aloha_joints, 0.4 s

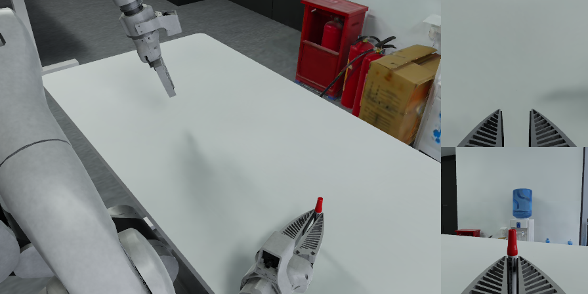R joints -64 -67 -82 -71 72 76 6, 474 -350 81, 94 35 0, 35 -94 0, 10. L joints -46 65 134 -118 -121 43 30, 484 225 114, 28 -13 -95, -42 -91 0, 34. Camera -31 -735 707, 47 65 -59, 81 -58 0
[-0.804, 1.133, 2.346, -2.051, -2.112, 0.752, 0.519, 0.29, -1.113, -1.168, -1.426, -1.234, 1.264, 1.323, 0.097, 0.09]

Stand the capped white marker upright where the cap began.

[-0.804, 1.133, 2.346, -2.051, -2.112, 0.752, 0.519, 0.29, -1.116, -1.169, -1.426, -1.239, 1.248, 1.322, 0.073, 0.38]
